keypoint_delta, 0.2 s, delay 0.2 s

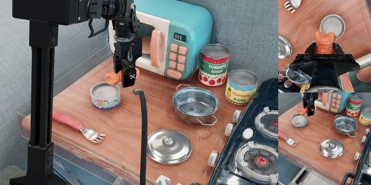R -32 480 653, -1 100 -2, -38 1 93, 36. Camera 552, 0 63 78, 100 0 0

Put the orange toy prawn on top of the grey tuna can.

R466511506489500536512499468
